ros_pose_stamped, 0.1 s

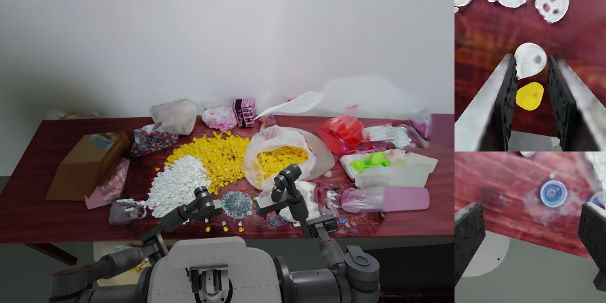R 381 -266 114, 0 0 -100, 26 -97 0, 61. L 402 55 33, -1 0 -100, 14 -99 0, 18. Camera -98 -32 1252, 62 -3 -79, -7 -100 -1
right_pose: {position: {x: 0.3806, y: -0.2663, z: 0.1140}, orientation: {x: 0.992, y: 0.130, z: 0.002, w: 0.002}}
right_gripper: {position: 0.0606}
left_pose: {position: {x: 0.4023, y: 0.0551, z: 0.0330}, orientation: {x: 0.998, y: 0.069, z: -0.005, w: 0.001}}
left_gripper: {position: 0.0182}

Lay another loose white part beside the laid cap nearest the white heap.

right_pose: {position: {x: 0.3806, y: -0.2663, z: 0.1139}, orientation: {x: 0.992, y: 0.130, z: 0.002, w: 0.002}}
right_gripper: {position: 0.0604}
left_pose: {position: {x: 0.4013, y: 0.0540, z: 0.0284}, orientation: {x: 0.998, y: 0.069, z: -0.004, w: 0.004}}
left_gripper: {position: 0.0132}
